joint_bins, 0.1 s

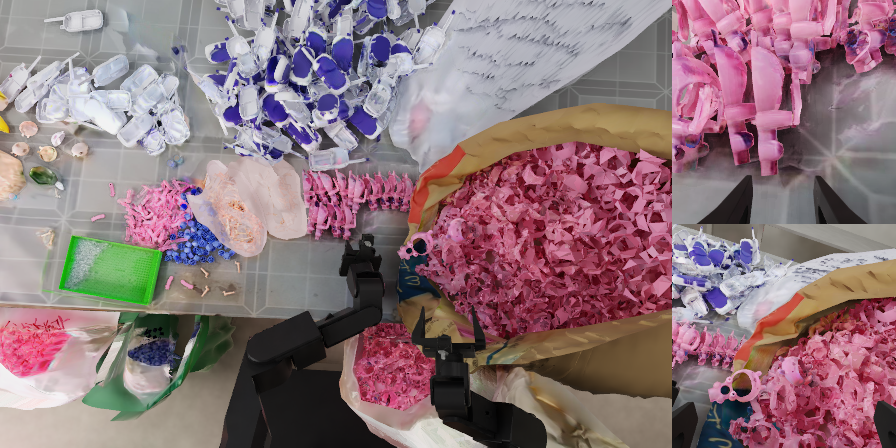R joints -32 38 28 -135 -10 -27 80, 429 -228 339, 96 -1 -28, 8 -96 28, 99. L joints 55 6 -83 55 45 67 -49, 589 -30 53, 71 21 -67, 6 -97 -24, 34. Camera 449 9 1509, 13 1 -99, 5 -100 0

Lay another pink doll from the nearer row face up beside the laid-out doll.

128 128 128 128 128 128 128 252 127 129 129 122 129 122 132 86
